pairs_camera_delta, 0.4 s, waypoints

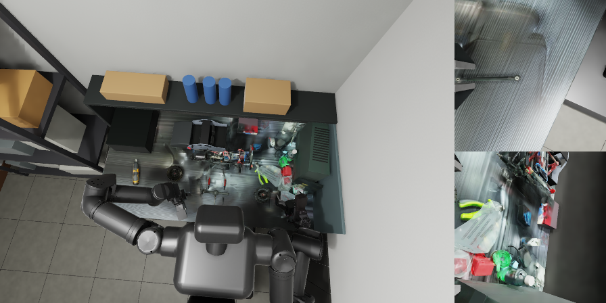R 304 210 1132, -17 -57 80, 98 -15 10, 107. L -264 276 1276, -1 32 95, -94 31 -12, 16. Camera 1357, 2 -32 -95

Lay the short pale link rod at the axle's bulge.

L: position x=-2 y=+24 z=+37 rotation rx=-0.8 ry=-0.6 rz=-1.7 grip=-1
